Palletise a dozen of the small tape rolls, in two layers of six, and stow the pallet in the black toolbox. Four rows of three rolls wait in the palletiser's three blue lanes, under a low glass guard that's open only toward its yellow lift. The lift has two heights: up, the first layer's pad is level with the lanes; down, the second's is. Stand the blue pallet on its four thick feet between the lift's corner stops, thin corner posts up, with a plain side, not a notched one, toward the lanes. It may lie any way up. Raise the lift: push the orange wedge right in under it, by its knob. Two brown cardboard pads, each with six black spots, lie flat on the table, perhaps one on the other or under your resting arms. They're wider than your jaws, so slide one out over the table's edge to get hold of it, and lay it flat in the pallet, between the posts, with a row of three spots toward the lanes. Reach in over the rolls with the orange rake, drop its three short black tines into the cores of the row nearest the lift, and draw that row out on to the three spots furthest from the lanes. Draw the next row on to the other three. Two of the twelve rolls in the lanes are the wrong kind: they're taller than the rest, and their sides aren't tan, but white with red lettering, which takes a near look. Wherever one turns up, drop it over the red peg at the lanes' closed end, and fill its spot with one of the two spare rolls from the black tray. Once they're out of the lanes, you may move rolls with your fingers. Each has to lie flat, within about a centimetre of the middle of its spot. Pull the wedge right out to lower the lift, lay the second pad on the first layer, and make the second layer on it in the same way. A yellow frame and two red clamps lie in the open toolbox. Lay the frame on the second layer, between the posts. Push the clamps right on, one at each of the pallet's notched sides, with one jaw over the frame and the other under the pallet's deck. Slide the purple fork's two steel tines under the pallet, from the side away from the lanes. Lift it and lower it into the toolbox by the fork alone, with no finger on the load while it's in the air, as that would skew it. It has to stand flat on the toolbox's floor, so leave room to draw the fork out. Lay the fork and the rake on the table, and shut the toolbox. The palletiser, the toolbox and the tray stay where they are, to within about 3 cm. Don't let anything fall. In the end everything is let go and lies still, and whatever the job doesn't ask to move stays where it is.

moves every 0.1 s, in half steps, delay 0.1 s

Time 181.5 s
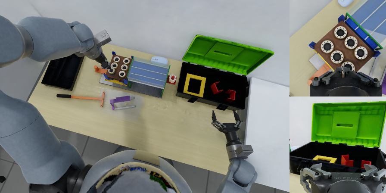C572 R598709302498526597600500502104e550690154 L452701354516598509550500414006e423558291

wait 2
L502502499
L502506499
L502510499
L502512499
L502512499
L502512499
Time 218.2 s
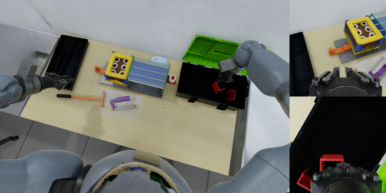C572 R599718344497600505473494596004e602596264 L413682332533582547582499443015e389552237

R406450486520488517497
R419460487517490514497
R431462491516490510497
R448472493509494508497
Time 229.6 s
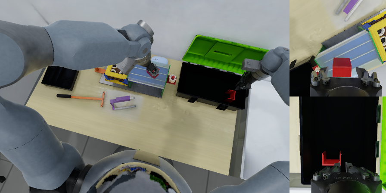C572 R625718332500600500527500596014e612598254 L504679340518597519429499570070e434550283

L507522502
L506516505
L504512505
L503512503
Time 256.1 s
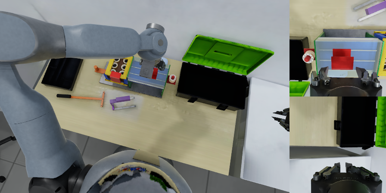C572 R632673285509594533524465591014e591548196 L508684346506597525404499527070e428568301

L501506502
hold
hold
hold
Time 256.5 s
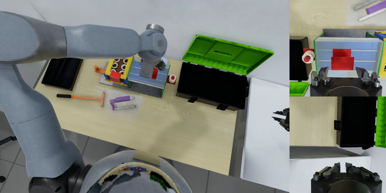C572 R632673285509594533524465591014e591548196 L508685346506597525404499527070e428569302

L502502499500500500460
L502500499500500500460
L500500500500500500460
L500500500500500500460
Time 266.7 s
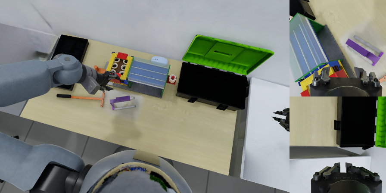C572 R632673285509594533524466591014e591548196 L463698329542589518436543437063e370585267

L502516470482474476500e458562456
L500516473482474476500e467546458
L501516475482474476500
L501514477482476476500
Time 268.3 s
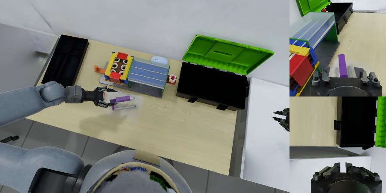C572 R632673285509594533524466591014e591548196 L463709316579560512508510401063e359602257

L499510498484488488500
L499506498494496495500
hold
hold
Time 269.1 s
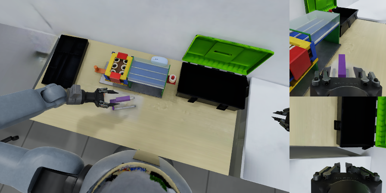C572 R632673285509594533524466591014e591548196 L465712315582556512515499401054e358608257

L525516505
L523512506
L518510505
L514508506
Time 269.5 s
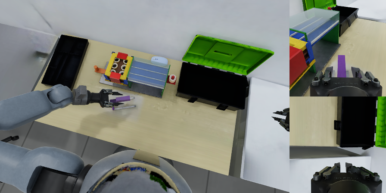C572 R632673285509594533524466591014e591548196 L469715316582556512515499401048e357617257

L511506507
L511504507
L510504505
L510504505
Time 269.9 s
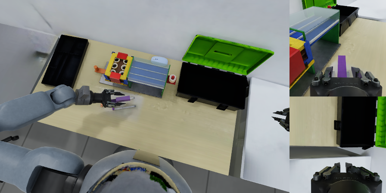C572 R632673285509594533524466591014e591548196 L472717316582556512515499401048e357622256

L508502506
L506500505
L501498504
L501498504
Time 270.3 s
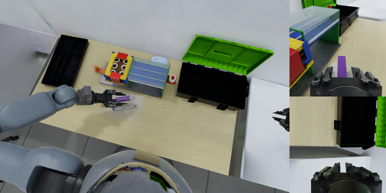C572 R632673285509594533524466591014e591548196 L473718316582556512515499401048e357624256

L501498504
L501498504
L499498504
L499498504
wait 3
L501498502502500499460
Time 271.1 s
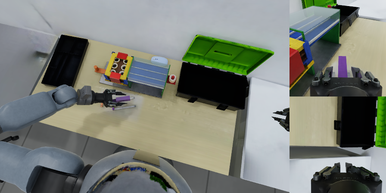C572 R632673285509594533524466591014e591548196 L473718317582556512515499401048e357624256

L500498500502500499460
L500500500500500500465
L499502498498500501482
L499502498500500500481
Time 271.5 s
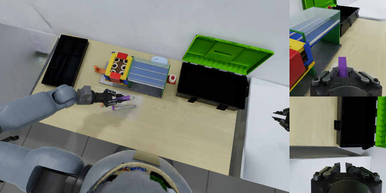C572 R632673285509594533524466591014e591548196 L473718317582556512515500401020e357623256

L499502498500500500481
L495464497
L489428499499498502490
L453420504500498508490
L421430503501496510490
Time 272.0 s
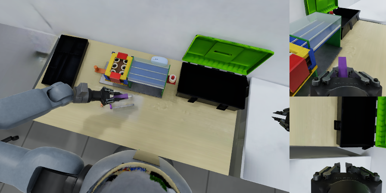C572 R632673285509594533524466591014e591548196 L470708317581557513516499401020e358611257

L419454509502494512490
L434466511500496508490
L441468511500496506490
L454478514500496506490
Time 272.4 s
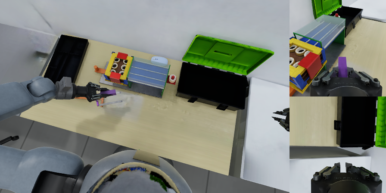C572 R632673285509594533524466591014e591548196 L455698319577562516519501402020e364586255

L458476519502498506490
L450470528502498506490
L440464537502496506490
L457476525
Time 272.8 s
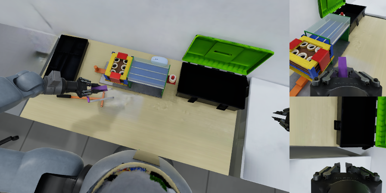C572 R632673285509594533524466591014e591548196 L445693323574565517521502402020e367579252

L461476530503498503490
L460468539502500506490
L451460552504500507490
L465472538
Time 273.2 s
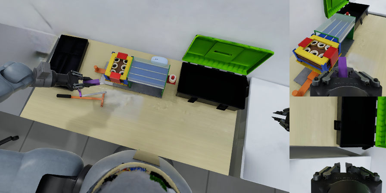C572 R632673285509594533524466591014e591548196 L436686331572567517520504402020e368577252

L464466553500508506490
L458450575497518509490
L463464594497522505490
L478494588493526498490
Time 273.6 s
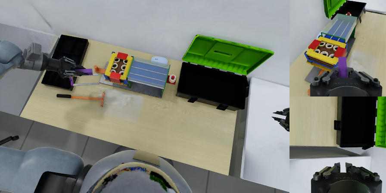C572 R632673285509594533524466591014e591548196 L431679340571570509510502401020e368581256

L486510556493516496490
L486518558499506490490
L495526560501506481490
L492536563499504484490
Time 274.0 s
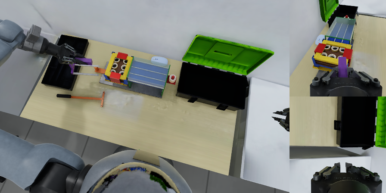C572 R632673285509594533524466591014e591548196 L430680353576565497497499400020e369593273

L490530549499502490490
L495530533500500494490
L497536520
L502534512499500498490
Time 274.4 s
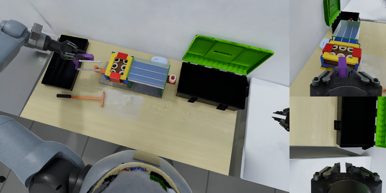C572 R632673285509594533524466591014e591548196 L429686361581559496496499400020e374599285

L505526511501502496490
L502522508
L502518508
L504512507e499518502
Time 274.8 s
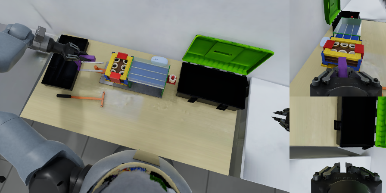C572 R632673285509594533524466591014e591548196 L429691363582557496495499400020e376603289

L504510505501500498490e496518501
L502510506
L501514504
L504510505
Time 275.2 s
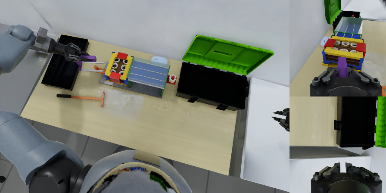C572 R632673285509594533524466591014e591548196 L429694364582557496495500400020e376605290

L505504503
L502502501
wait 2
L510500499
L518502499501502502490
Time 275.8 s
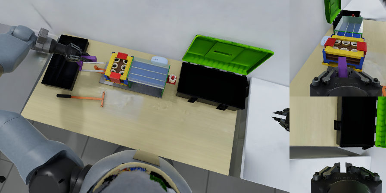C572 R632673285509594533524466591014e591548196 L430695364582557496495500400020e377606291

L546500493
L568498490
L552496486
L550498485e494500493
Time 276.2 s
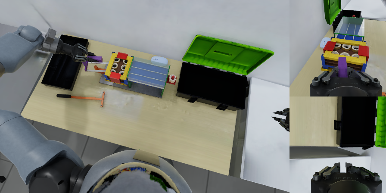C572 R632673285509594533524466591014e590548196 L438695364582557496495501400020e378603290

L561502488e494498493
L553496490
L552496486
L564498489
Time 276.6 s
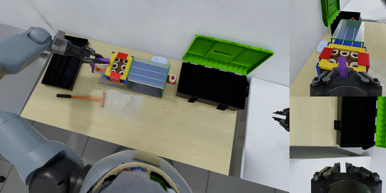C572 R632673285509594533524466591014e590548196 L448695362582557496495500400020e377603290

L552498486
L550498487
L562500490
L550498487
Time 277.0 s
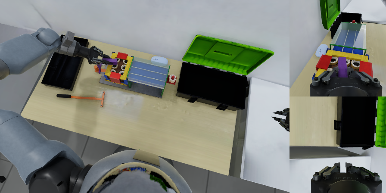C572 R632673285509594533524466591014e590548196 L459695360582557496495500400020e379601291

L534498490
L532498495
L525494494e498502499
L511490497e494504495
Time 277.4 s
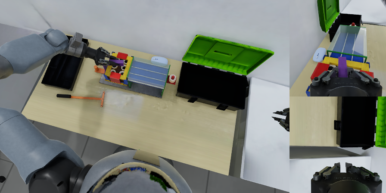C572 R632673285509594533524466591014e590548196 L466695359582557495494500400020e380600292

L502484499
L499480498
L496472501
L494468502
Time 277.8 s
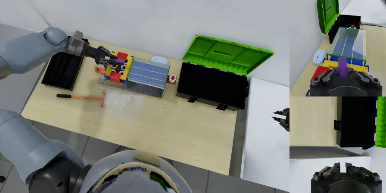C572 R632673285509594533524466591014e590548196 L466692358581558495494500400020e379599290

L491456505
L487450506
L490438507
L490430507
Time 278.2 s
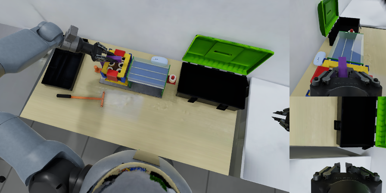C572 R632673285509594533524466591014e590548196 L464684358581558495494499400020e377597287

L495420506
L499416504
L531432499e491492484
L559454495e498494494
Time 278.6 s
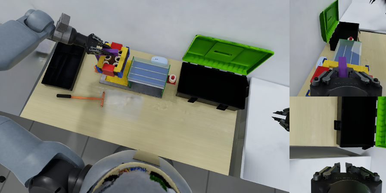C572 R632673285509594533524466591014e590548196 L463670359581558495495499400020e375594283

L555472488
L557484487
L568490490501498498490
L569490486
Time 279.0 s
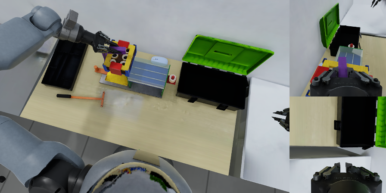C572 R632673285509594533524466591014e590548196 L474666358582558496495500400020e376592284

L566496482
L573496486
L569494486
L566494484500500500490
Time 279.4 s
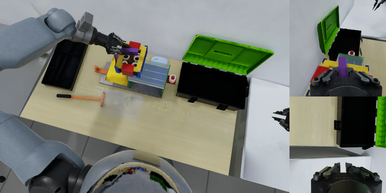C572 R632673285509594533524466591014e590548196 L488666356582557497496500400020e380590287

L571496487
L566494484e518500520
L562496486e518504520
L567496488499498498490
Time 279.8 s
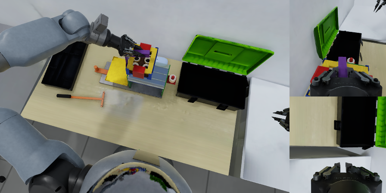C572 R632673285509594533524466591014e590548196 L500666354581558497496500400020e385588291

L562494486
L562494486
L567496488
L559494487
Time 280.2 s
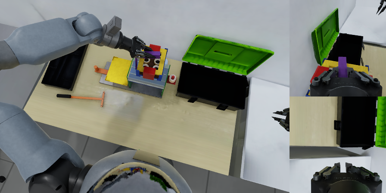C572 R632673285509594533524466591014e590548196 L513666352582558498498500400020e390587296

L557496487
L566496491501498498490
L555492488
L555496488
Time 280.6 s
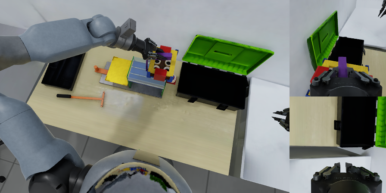C572 R632673285509594533524466591014e590548196 L524666350582557498498500400020e397586300

L566498491
L553492488e526506517
L550492493500498500490e524508516
L563494494
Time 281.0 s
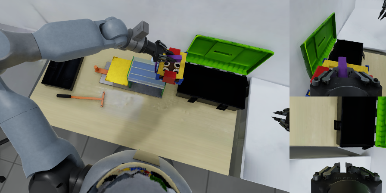C572 R632673285509594533524466591014e590548196 L535667348582558499498500400020e404586304

L551492489
L550494491
L561496496
L553490488
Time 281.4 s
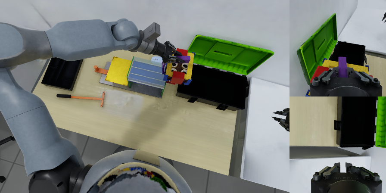C572 R632673285509594533524466591014e590548196 L546667346581558499499500400020e411586307

L548492494
L562496498501496498490
L552490491
L549492490
